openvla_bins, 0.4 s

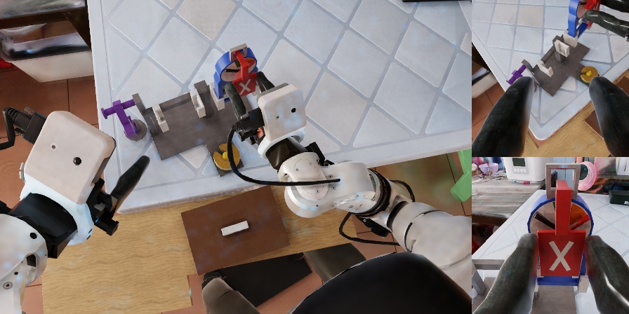R 15 -99 508, -41 -84 36, 91 -40 13, 33. L -120 -7 380, 33 -52 79, 86 50 -2, 42. Camera 680, 0 -25 -97

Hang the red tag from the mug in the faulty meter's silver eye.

128 128 128 128 128 128 0 128 128 128 128 128 128 134
